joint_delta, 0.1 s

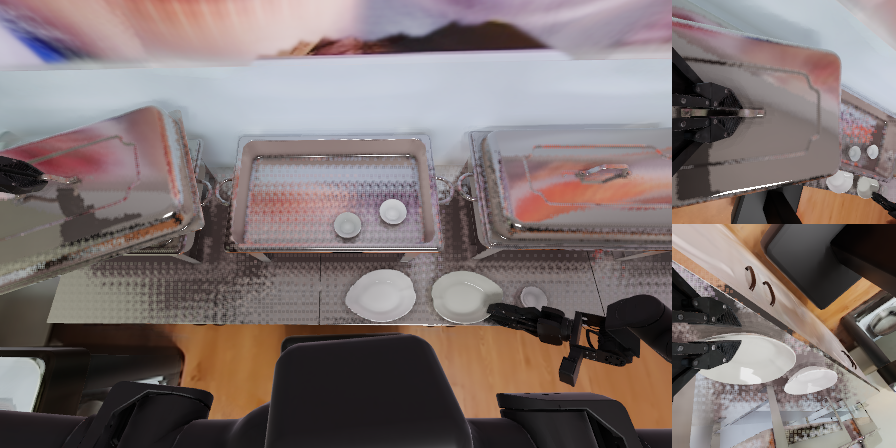R joints 6 -92 51 -80 47 -49 -36, 199 -396 34, 27 72 -63, 61 38 70, 19. L joints 26 105 35 -57 37 0 -101, 405 575 420, 16 -44 -88, -94 -33 0, 10. Camera 147 6 903, 33 3 -94, 0 -100 -3

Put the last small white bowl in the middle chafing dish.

R505476508504506491467501 L500500500500500500500490
